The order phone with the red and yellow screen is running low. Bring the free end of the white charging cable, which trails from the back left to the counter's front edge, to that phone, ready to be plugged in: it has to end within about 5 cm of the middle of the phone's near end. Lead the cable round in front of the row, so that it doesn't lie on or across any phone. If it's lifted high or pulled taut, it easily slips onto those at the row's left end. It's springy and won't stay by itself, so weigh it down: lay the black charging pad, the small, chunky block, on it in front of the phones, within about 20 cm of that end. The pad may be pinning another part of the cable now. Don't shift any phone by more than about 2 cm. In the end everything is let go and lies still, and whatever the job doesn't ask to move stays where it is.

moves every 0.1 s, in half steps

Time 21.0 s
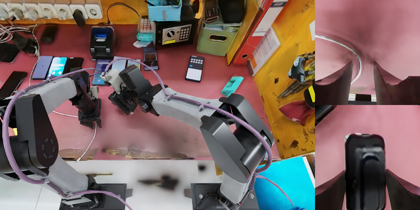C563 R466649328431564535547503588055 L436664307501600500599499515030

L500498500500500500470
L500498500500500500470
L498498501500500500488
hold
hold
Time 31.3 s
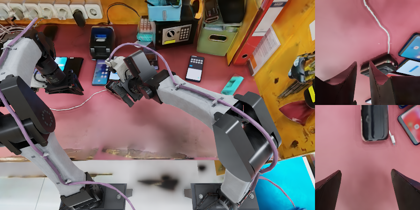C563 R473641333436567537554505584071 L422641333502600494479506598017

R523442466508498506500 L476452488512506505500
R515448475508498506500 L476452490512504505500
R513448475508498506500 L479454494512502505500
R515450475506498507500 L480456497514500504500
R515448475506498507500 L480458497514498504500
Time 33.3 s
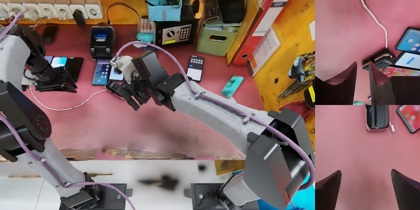C563 R478633327435564539554503584071 L419635332500600500482500598017

R496498501 L500504500
L502504499
L502504499
L500504500
L500504500
L500504500
L500504500
L500504500
L500504500
hold
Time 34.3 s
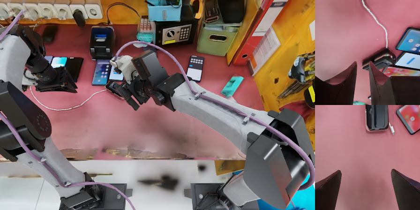C563 R478632327434564540554503584071 L419635332500600500482500598017

hold
hold
hold
hold
hold
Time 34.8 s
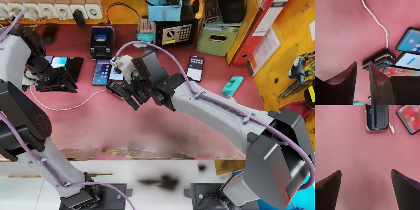C563 R478632327434564540554503584071 L419635332500600500482500598017

hold
hold
hold
hold
hold
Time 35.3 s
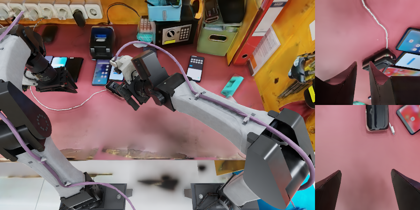C563 R478632327434564540554503584071 L419635332500600500482500598017

hold
hold
hold
hold
hold
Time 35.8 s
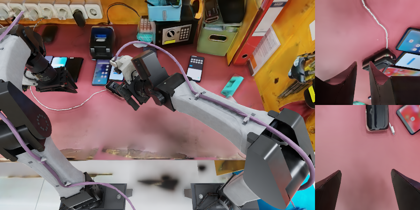C563 R478632327434564540554503584071 L419635332500600500482500598017

done
